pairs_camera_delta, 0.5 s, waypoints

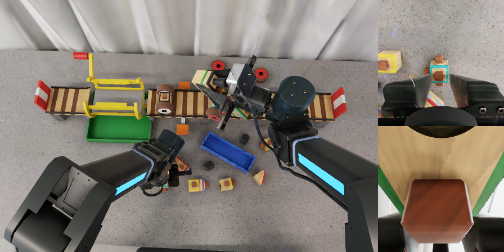R 33 -99 598, -90 -40 21, -43 89 -17, 31. L -78 157 792, 1 34 94, -100 8 -2, 28. Camera 845, -1 -33 -94

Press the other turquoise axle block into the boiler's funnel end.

R: position x=-1 y=+0 z=+0 rotation rx=+0.6 ry=+0.3 rz=-0.1 grip=-31 | L: position x=+0 y=+1 z=+2 rotation rx=+0.1 ry=+0.5 rz=+0.1 grip=-28
